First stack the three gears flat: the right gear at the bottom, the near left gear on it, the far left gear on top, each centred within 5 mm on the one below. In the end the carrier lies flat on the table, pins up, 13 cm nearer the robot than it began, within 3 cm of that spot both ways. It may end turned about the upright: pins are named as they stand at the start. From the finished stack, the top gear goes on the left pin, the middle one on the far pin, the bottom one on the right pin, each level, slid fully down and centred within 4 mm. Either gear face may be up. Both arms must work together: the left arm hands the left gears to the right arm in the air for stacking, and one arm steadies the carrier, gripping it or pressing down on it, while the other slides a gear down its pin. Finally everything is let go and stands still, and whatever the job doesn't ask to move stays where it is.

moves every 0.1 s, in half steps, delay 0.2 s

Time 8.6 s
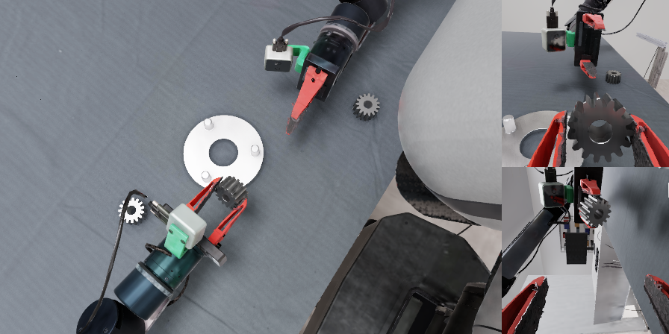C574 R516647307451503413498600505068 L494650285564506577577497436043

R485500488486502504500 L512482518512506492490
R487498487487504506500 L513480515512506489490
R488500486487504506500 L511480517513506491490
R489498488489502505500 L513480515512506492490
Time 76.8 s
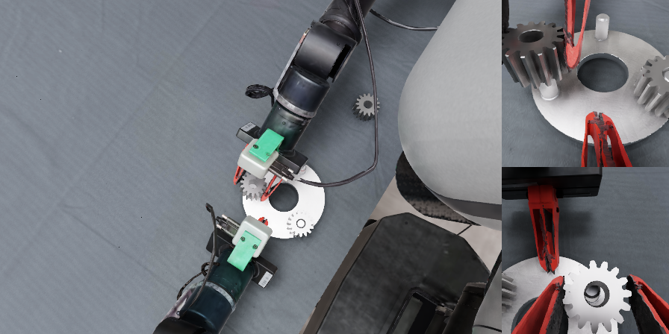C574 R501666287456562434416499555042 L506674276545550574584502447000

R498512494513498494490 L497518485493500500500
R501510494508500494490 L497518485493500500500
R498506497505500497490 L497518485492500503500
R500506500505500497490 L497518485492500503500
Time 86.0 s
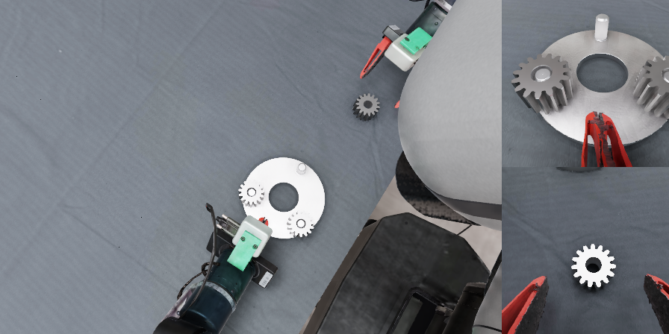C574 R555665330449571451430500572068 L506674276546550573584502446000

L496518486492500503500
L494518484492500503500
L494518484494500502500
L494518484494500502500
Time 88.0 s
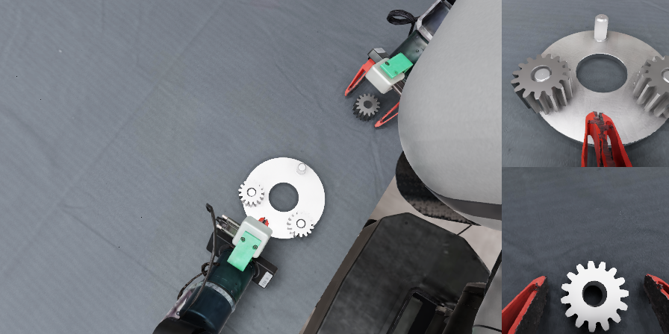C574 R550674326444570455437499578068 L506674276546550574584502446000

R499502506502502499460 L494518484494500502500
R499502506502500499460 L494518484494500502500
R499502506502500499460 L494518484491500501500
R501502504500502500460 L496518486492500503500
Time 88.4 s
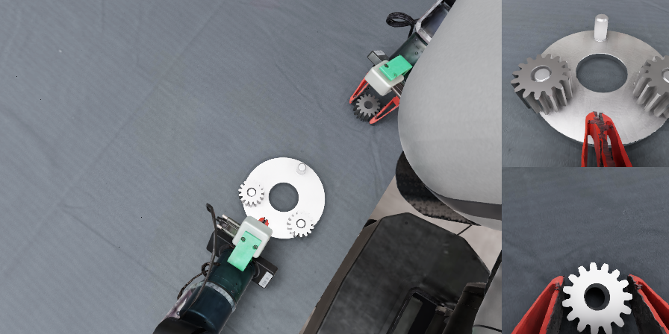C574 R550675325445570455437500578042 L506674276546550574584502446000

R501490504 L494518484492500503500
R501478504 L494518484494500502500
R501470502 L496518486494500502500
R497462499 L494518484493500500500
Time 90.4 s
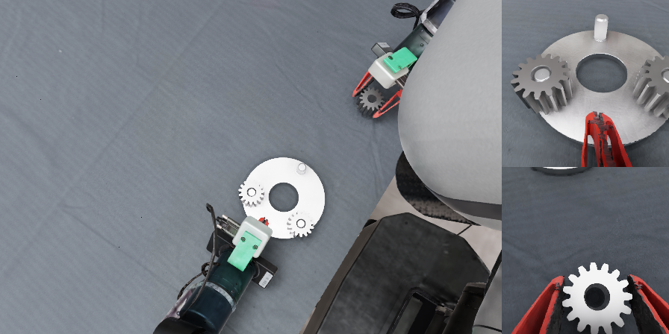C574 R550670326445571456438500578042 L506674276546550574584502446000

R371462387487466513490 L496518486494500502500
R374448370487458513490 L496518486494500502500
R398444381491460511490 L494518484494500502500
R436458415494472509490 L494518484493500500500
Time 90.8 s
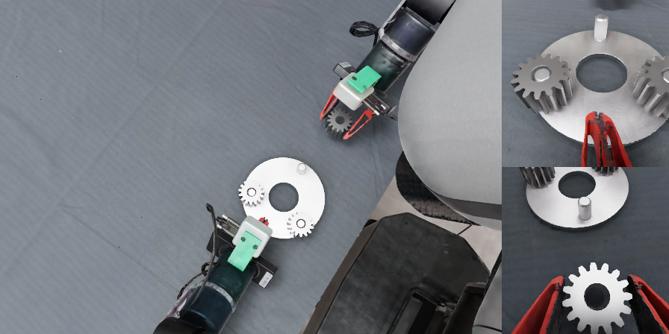C574 R533665312450566444426501567042 L506674276546550573584502446000

R470482460499486506490 L496518486491500501500
R493500493 L496518486492498503500
R498506501 L494518484492500503500
R498504504 L494518484494500502500
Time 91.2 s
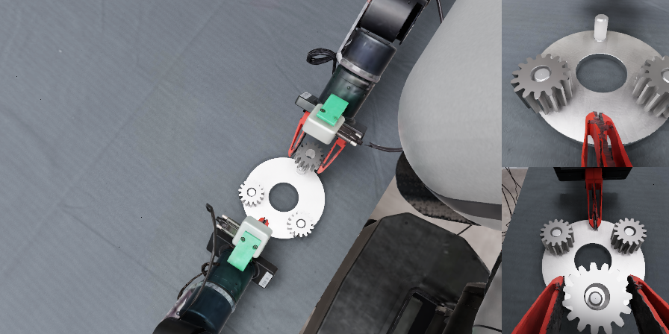C574 R522658297457561433416499554042 L506674276546550573584502446000

R498504504 L496518486493500500500
R498504504 L494518484494500502500
R499504503 L494518484494500502500
L496518486493500500500
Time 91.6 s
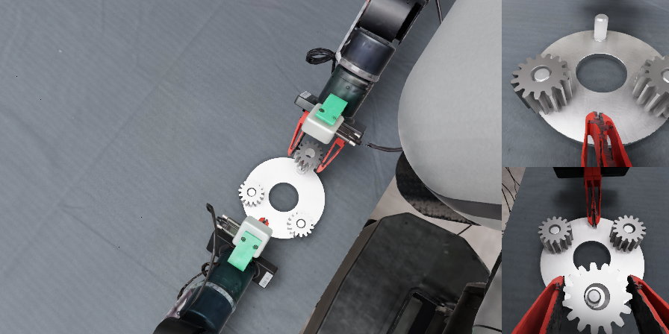C574 R522658298457562434416499554042 L506674276546550573584502446000

L496518486493498500500
L494518484491498501500
L494518484492500503500
L494518484494500502500
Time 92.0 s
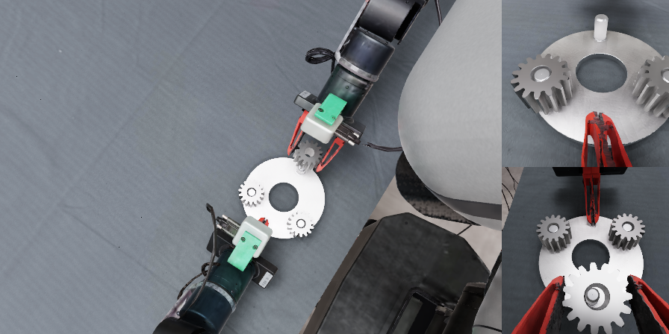C574 R522659298457562434416499554042 L506674276546550574584502446000

L494518484494500502500
L496518486494500502500
R499512498 L496518486492500503500
R499522496 L494518484492500503500
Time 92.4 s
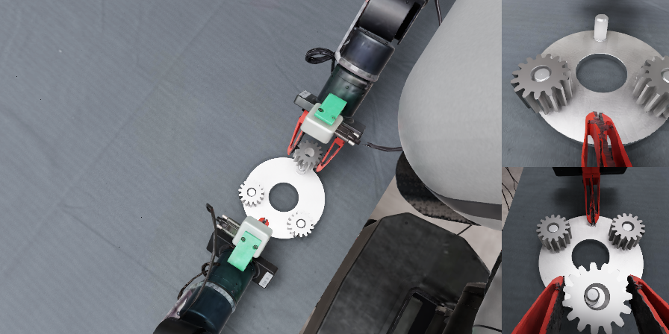C574 R522659298457562434416499554042 L506674276546550574584502446000

R499520491 L494518484494500502500
R501520490497500502490 L496518486494500502500
R499518491 L494518484493500500500
R501512494 L494518484493500500500
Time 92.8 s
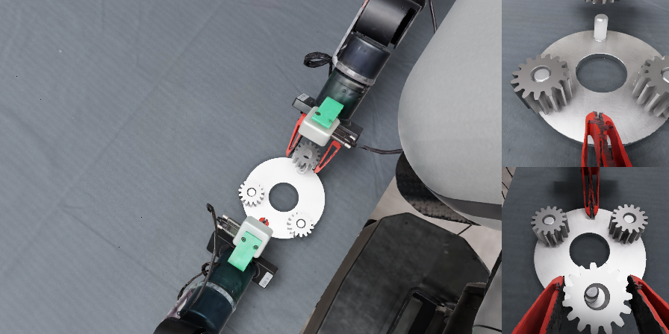C574 R521662298457562435416499555042 L506674276546550574584502446000

R501508494 L494518484491500501500
R500508493498500504490 L496518486492500503500
R498510494 L496518486492500503500
R501512494 L494518484492500503500
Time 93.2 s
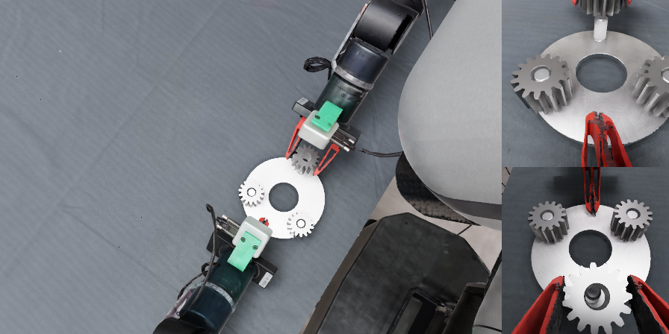C574 R521665298456562435416499555042 L506674276546550574584502446000

R500510493 L494518484494500502500
R498508494 L496518486494500502500
R497510492505498497490 L494518484491500501500
R498512494512500492490 L494518484492500503500
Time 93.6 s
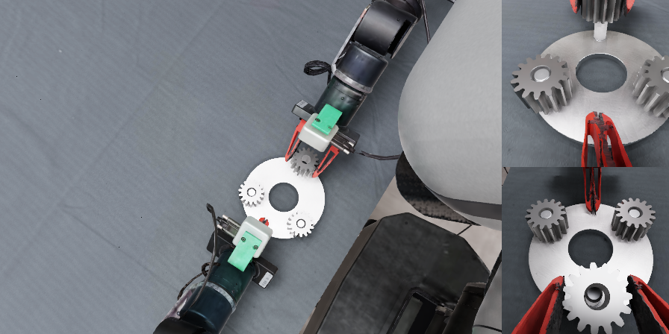C574 R521666297456561434416498555042 L506674276546550574584502446000

R501510494510500493490 L496518486494500502500
R499504496507498496490 L494518484494500502500
R498504497505500497490 L494518484493500500500
R498504497505500497490 L494518484491500501500
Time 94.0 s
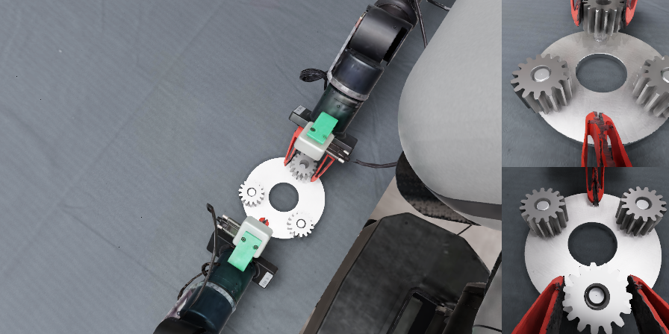C574 R521669296458566438416498554042 L506674276546550574584502446000

R501506497505500497490 L494518484491498501500
R499504498 L496518486492500503500
L496518486494500502500
R499502498 L494518484494500502500
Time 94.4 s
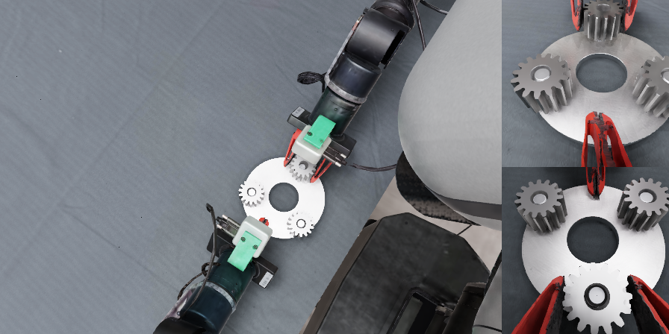C574 R521671296460569440416499554042 L506674276546550574585501447000

R499504498 L494518484494500502500
R501506497 L494518484492500503500
R501508497 L494518484492500503500
R499506496 L494518484494500502500
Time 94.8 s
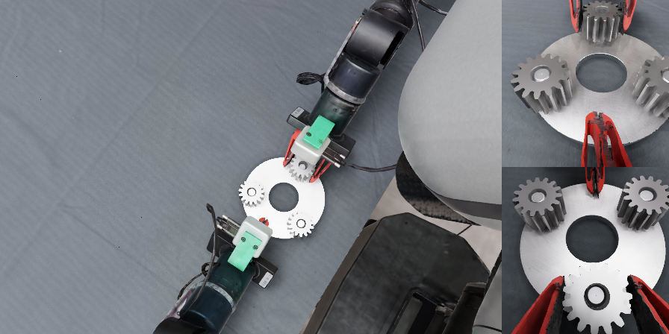C574 R521671296460570440416499554042 L506674276546550573584502446000

R499506496 L494518484494500502500
R499504496 L494518484493500500500
R499506496 L494518484491500501500
R499506498 L494518484491498501500
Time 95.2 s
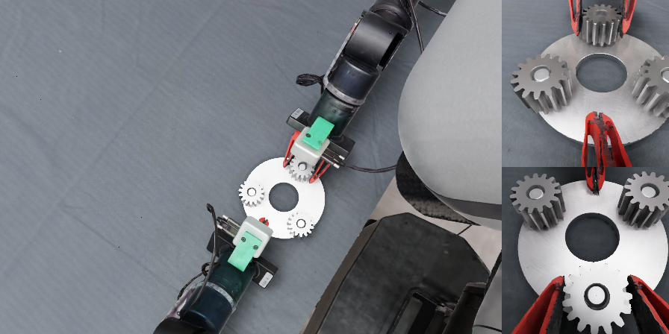C574 R521672296460570440416499555042 L506674276546550573584502446000

R499504498 L496518486492500503500
R499502496 L496518486494500502500
R499502496 L496518486494500502500
L494518484494500502500
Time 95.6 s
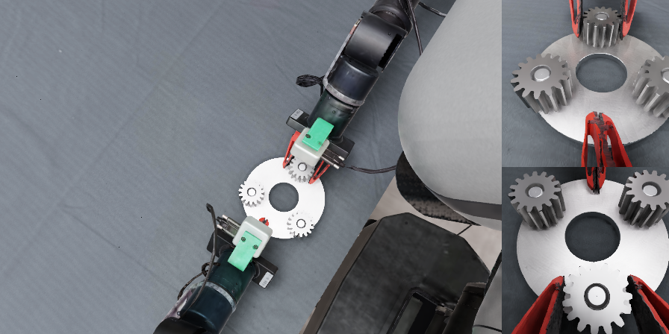C574 R521673296460570440416499554042 L506674276546550573584502447000

L494518484494500502500
L496518486493500500500
L496518486491500501500
L496518486492500503500
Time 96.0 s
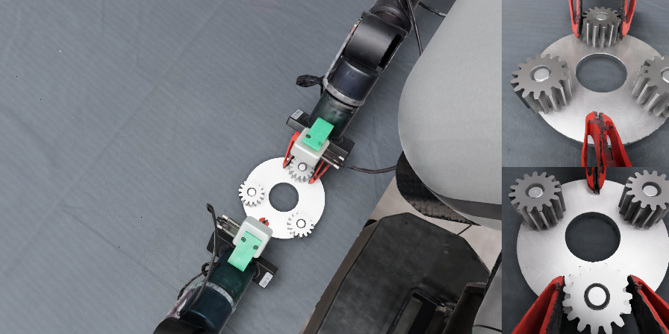C574 R521673296460570440416499554042 L506674276546550573584502446000

L494518484492500503500
L494518484494500502500
L494518484494500502500
L494518484493500500500
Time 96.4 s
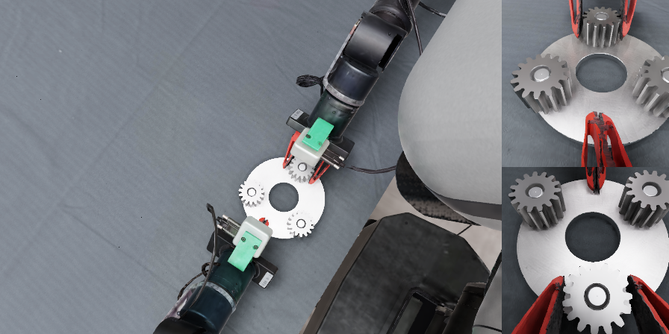C574 R521673296460570440416499554042 L506674276546550573584502446000

L496518486491500501500
L494518484492498503500
L494518484493500504500
L496518486494500502500
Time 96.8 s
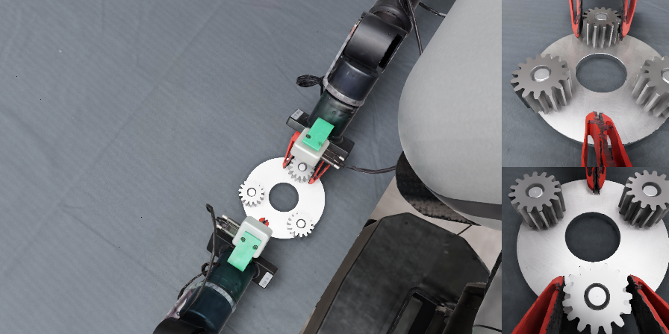C574 R521673296460569440416499554042 L506674276546550573584502446000

L496518486494500502500
R501502497500500500515 L494518484493500500500
R499502498500500500515 L494518484493500500500
R501502497502500499512 L494518484491500501500
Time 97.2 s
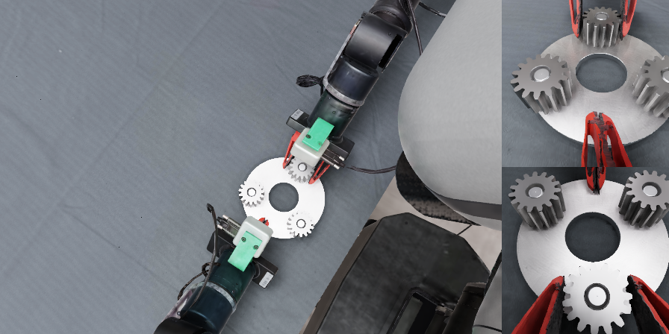C574 R521673296460569440416498554043 L506674276546550574584502446000

R503502505 L496518486492500503500
R504500507 L494518484492500503500
R503500505 L494518484494500502500
R501502504 L496518486494500502500
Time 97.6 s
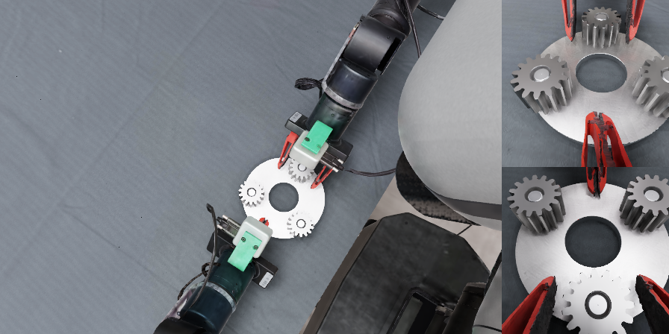C574 R520673295460569440416498554056 L506674276546550574584502446000

R502488503 L496506486493500500500
R501476502 L496494486492500503500
R498468501 L494484487494500502500
R498468504 L493476490
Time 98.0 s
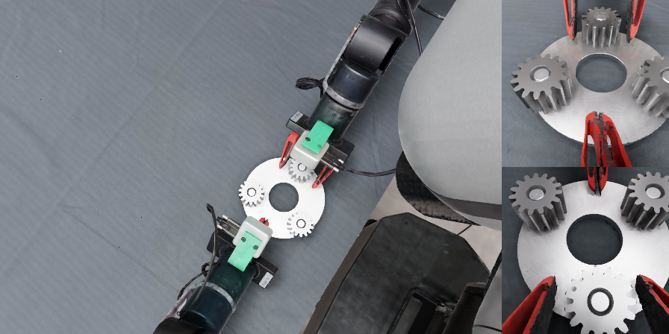C574 R521672295460570440416499554056 L507674276546551573584501446000

R502470506 L489466495501500502540
R505470511 L489458498503500501540
R506470513 L488452501506498501540
R506474513 L489450502507498500525
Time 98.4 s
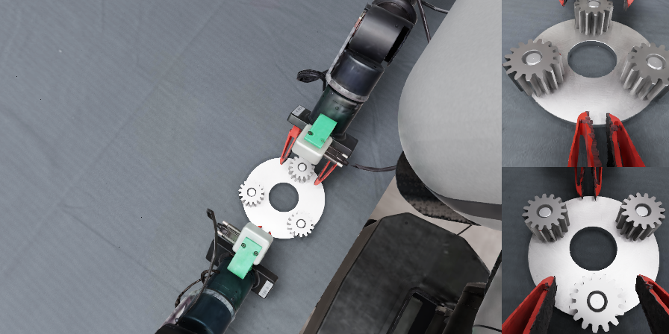C574 R521666296460569440416499554056 L506674271545556570584499446021

R507474514 L488452501507500500512
R508474516 L486454497507500500500
R508474519 L486452497507500500500
R509476518 L487454499507498500500
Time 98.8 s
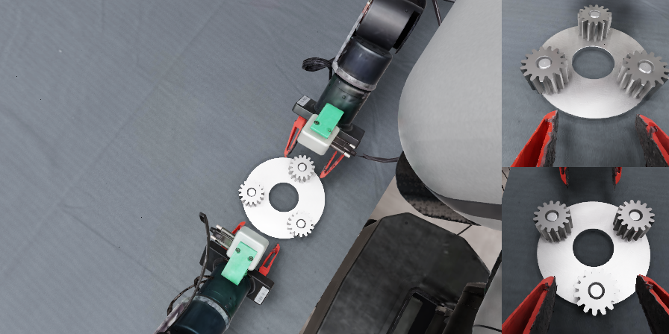C574 R522661298460569440416499554056 L504669269545556570584499446056

R505484511 L491464504506498501500
R501492504 L496472508506500501500
L498476511507500500500
L501476512509500499500
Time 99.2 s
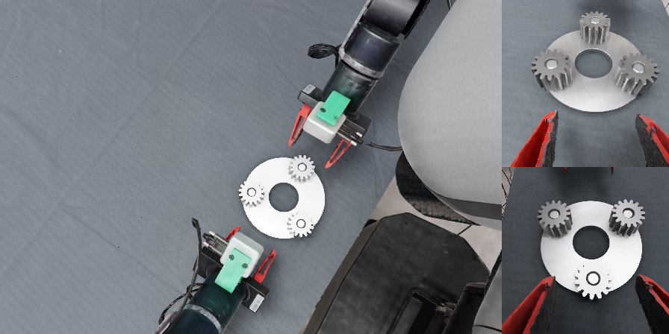C574 R523658300460570441416498554056 L503665267545556570585499447056

L502478513507500500500
L502478513506500498500
L501482512506500498500
L500488507
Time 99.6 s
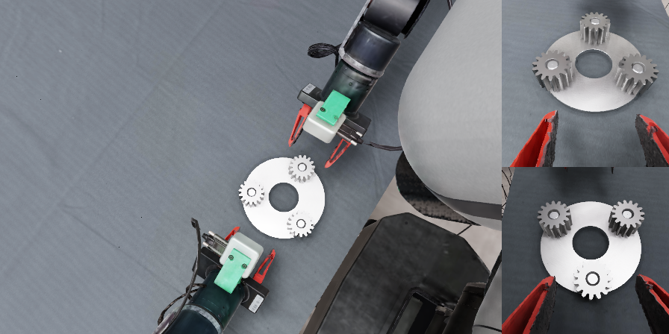C574 R523658300460570441416498554056 L502664267545556570585499447056

L502494503
L501496502
hold
hold
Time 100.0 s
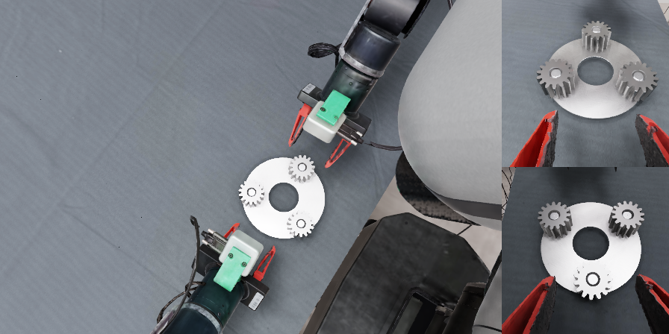C574 R523657300460570440416498554056 L502663268545555571585500447056

hold
hold
hold
hold
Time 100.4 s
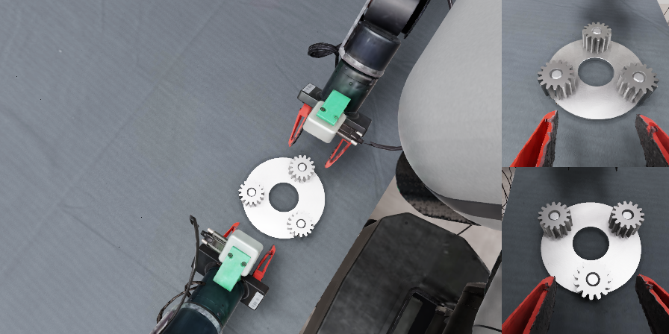C574 R523657300460570440416498554056 L502662268545554571585500447056

hold
hold
hold
hold
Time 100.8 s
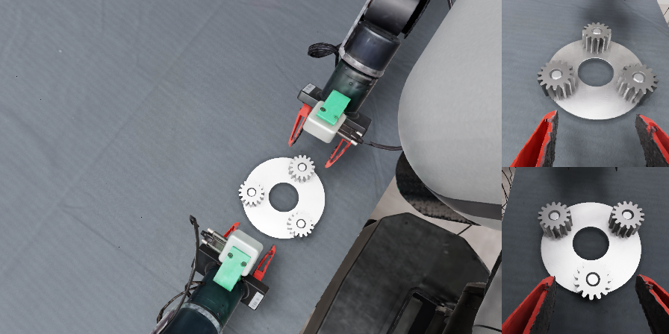C574 R523657300460570440416498554056 L502662268545554571585500447056

hold
hold
hold
hold
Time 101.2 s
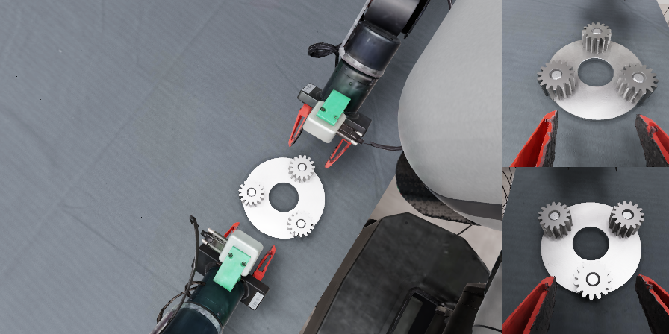C574 R523657300460570440416498554056 L502662268545554571585500447056

done
